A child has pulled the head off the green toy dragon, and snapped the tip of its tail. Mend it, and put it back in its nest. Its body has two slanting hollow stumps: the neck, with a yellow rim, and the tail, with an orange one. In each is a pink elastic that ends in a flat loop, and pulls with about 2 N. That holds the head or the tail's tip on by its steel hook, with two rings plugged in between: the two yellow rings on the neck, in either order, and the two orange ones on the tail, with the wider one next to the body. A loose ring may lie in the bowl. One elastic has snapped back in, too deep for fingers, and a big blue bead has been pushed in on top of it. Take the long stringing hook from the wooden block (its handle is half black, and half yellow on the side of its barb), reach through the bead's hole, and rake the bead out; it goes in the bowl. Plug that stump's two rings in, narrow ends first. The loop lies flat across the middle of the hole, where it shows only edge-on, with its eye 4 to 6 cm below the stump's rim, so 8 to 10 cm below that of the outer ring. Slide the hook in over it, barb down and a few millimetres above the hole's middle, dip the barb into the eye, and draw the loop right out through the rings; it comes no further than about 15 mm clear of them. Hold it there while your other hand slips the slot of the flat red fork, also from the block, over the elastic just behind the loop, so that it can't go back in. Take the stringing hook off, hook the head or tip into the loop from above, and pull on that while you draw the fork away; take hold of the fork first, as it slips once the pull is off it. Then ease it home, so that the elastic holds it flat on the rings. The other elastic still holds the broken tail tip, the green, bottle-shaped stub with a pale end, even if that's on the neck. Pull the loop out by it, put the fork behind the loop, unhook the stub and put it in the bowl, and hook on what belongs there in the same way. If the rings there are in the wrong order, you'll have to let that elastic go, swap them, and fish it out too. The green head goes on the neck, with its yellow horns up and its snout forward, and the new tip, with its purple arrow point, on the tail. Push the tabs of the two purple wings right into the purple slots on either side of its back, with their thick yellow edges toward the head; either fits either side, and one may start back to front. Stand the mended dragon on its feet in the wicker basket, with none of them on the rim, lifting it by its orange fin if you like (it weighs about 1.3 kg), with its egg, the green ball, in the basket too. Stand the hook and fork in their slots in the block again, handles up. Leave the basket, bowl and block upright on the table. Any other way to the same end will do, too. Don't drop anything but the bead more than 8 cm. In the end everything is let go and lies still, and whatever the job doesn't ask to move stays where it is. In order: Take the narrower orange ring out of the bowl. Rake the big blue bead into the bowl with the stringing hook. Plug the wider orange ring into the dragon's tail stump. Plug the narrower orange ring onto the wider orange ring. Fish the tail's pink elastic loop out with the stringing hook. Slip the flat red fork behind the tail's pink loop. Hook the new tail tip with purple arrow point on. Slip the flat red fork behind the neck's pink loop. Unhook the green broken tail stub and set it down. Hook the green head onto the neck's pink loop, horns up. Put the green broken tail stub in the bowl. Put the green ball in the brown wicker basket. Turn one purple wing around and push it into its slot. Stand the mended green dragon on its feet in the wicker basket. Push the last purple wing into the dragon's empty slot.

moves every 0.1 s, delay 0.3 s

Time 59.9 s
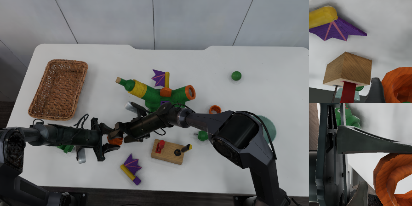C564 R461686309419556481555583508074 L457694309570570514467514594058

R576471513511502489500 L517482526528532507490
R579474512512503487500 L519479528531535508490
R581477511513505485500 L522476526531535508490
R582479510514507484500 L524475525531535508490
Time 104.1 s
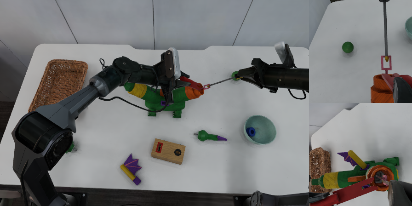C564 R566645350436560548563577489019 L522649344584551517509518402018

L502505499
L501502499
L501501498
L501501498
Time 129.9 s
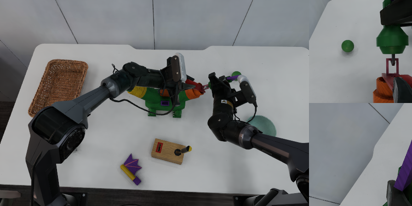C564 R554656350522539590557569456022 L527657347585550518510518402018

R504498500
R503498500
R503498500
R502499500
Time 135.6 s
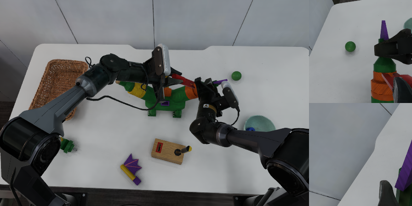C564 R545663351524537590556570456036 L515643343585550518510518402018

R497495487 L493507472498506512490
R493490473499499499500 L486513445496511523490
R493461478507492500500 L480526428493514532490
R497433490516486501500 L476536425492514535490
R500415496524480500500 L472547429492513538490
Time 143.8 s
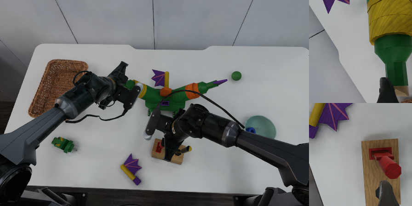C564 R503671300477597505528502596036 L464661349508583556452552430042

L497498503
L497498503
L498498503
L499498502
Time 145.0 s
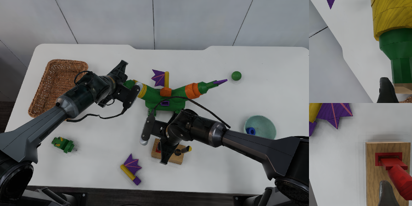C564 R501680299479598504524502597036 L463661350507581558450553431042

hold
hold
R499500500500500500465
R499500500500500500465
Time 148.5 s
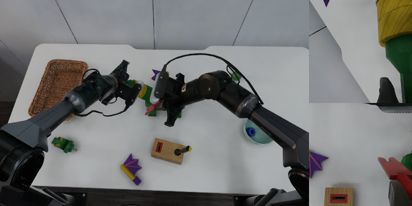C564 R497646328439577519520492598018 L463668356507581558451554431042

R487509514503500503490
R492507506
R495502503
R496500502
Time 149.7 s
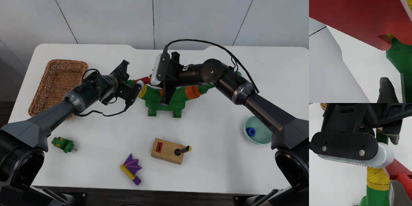C564 R492644341429564529520480596018 L463668356507581558451554431042

L500500500500500500460
L500500499500500501474
L500500499500500500480
L500500500500500500480
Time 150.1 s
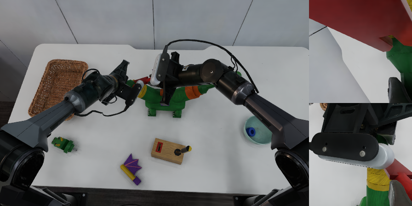C564 R492644341428564529520480596018 L463668356507581558451554431024

L500500500500500500480
L493494500
L486488500
L481483500
L477479500
L476478499
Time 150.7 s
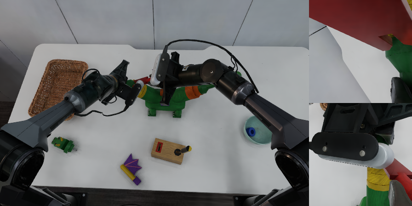C564 R492644341428564529520480596018 L463668356507581558451554432021

L478479499
L481482499
L483484499
L488488499
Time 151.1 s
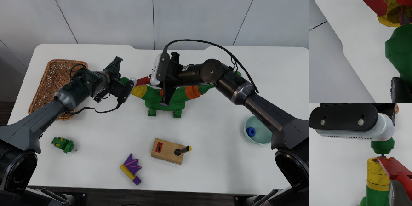C564 R492644341428564529520480596018 L457663357508581558450554432021

L491491498
L494492498
L495493498
L495493498
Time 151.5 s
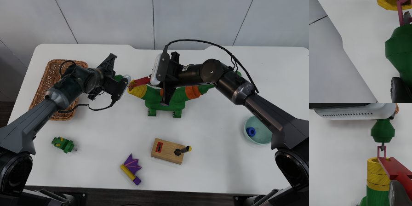C564 R492644341428564529520480596018 L454660357508581558450554432021

L495493498
L496495498
L498497499
hold
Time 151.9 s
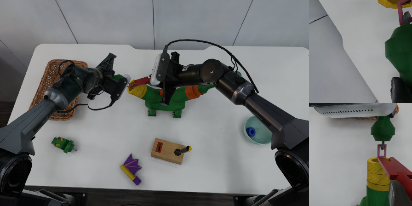C564 R492644341428564529520480596018 L453660357508581558450554432021

hold
hold
hold
R499502501
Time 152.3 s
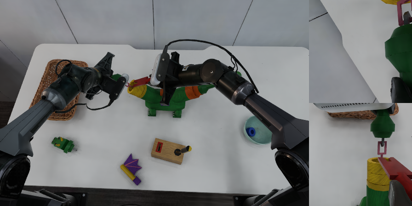C564 R492644341428564529520480596018 L453659356507581558451554431021

R497504502499501501490
R497504502
R496505502
R495506502
R496505502
R496505502
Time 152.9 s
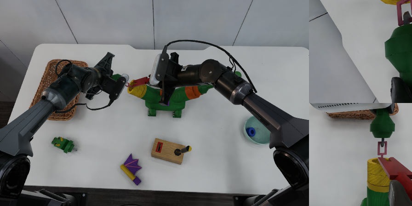C564 R491645342428563529521481596018 L453659356507581558451554431021

R497505502
R497504502
R498505502
R498507501
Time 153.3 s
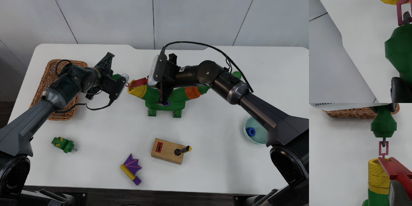C564 R490648342428564529522481596018 L453659356507581558451554431021

R498506501
R499508501
R499510500
R499509500
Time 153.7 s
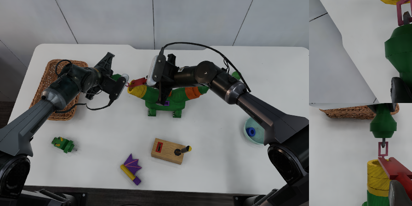C564 R489649343428563529522481596018 L453659356507581558451554432021

R500507499
R501504499
R501503498
R501503498
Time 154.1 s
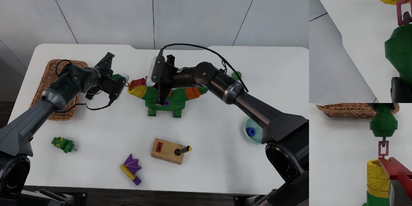C564 R488651344428563529522481596018 L453659356507581558451554432021

R501503498
R501502499
hold
hold
R498502501
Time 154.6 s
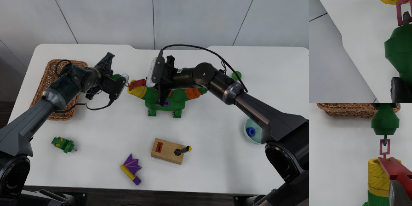C564 R489651343428563529522481596018 L452659356507581558451554432021

R497504502
R495506503
R494507503
R495503503
R495503503
R495504504
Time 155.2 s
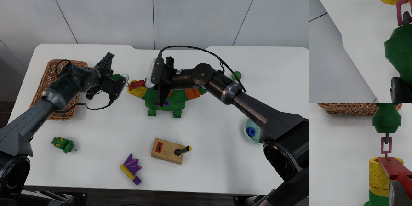C564 R488653344428564529521481596018 L452659356507581558451554432022

R496503503
R495504503
R494504503
R495503503
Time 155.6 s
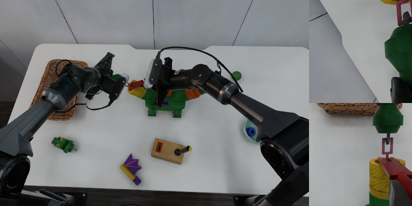C564 R487655344428564529522481596018 L452659356507581558451554432022

R496504502
R497504502
R498503502
R499502502
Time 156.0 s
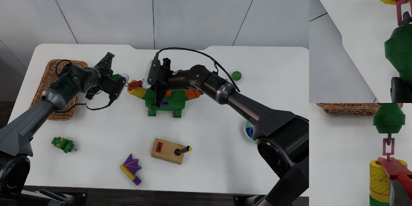C564 R485656345428563529522481596018 L452659356507581558451554432022

R499502501
hold
hold
L502503500500499500490
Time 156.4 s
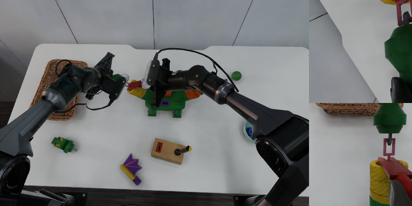C564 R485657345428563529522481596018 L452659356507581558451554432022

L505505500500499501490
L507507499500498501490
L507508499500498502490
L505509500
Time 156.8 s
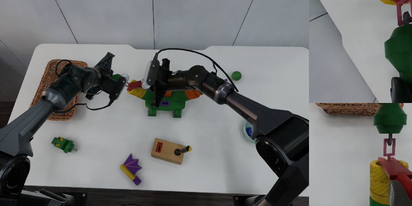C564 R485657345428563529522481596018 L453659356507581558451554431022

L503508500
L502506500
L502506500
L503503500
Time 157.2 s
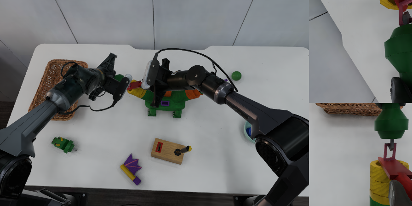C564 R485657345428563529521481596018 L454659356505581559452554431022

L505500500
L507497499
L508496499
L509495499
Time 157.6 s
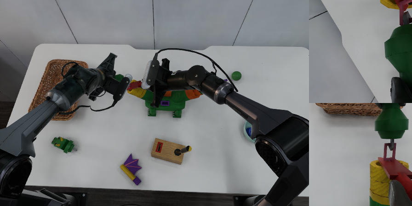C564 R485657345428563529521481596018 L454659356505581559452554430022

L509493500
L504491500
L498491499
L494492497
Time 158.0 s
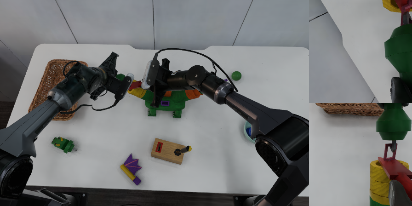C564 R485657345428563529521481596018 L456657356504581559452553430022

L492491497
L495495496
L499500496
L501503496
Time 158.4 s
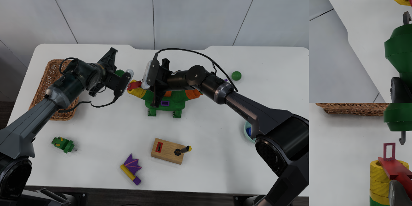C564 R485657345428563529521481596018 L455652357504580560451554431022

L502504496
L502504496
L502504497
L502503497
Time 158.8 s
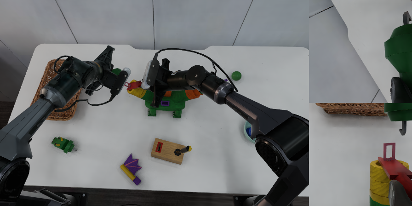C564 R485657345428563529521481596018 L454651357504580560452554431022

L502503498
L501502499
L501502499
L501502499
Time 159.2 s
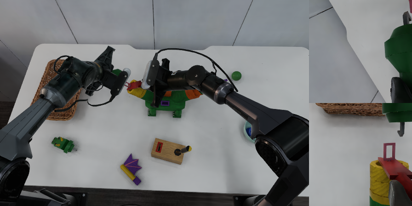C564 R485657345428563529521481596018 L454652357504581559452553431022

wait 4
L492496501507492490490
L484491503513485480490
L475488506519479472490
L469485509522476469490
L465491506521475468490
L462496504520476468490
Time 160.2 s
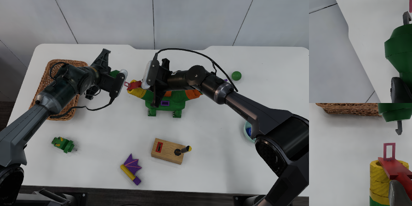C564 R485657345428563529521481596018 L451652355508576564464562431022

L464515497516479466490
L467531491512482464490
L486548482502490464490
L503559476494499467490
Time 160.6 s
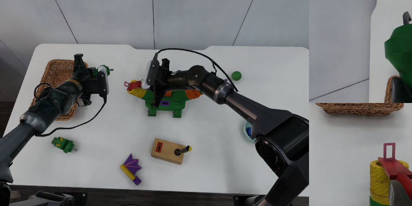C564 R485657345428563529521481596018 L438654356510556582514581443022

L520564469486506470490
L530564464481510473490
L535559457477512475490
L537555452475513477490
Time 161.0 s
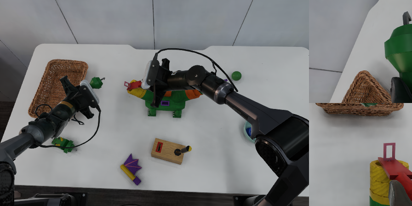C564 R485657345428563529521481596018 L435674347522555581546567442022

L538550445473514478490
L538546440472515479490
L536541437471515481490
L533537436472515482490
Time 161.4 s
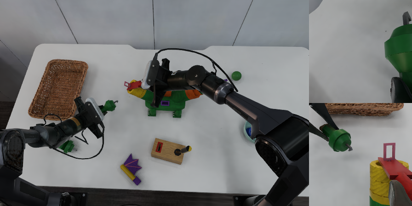C564 R485657345428563529521481596018 L445691334544565562550540423022

L522531457481510488490
L512526478491505493490
L505514493497501496490
L502505499
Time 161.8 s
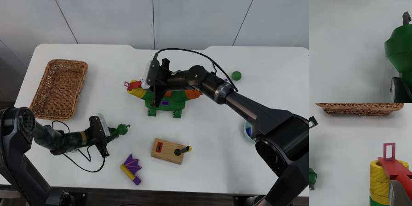C564 R485657345428563529521481596018 L455705315564570532541504409022

L501500502
L500499503
L500499503
L500499502
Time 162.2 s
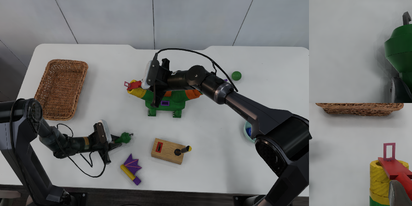C564 R485657345428563529521481596018 L457710311567569526538497408022

hold
hold
L500500500500500500518
L500500500500500500518
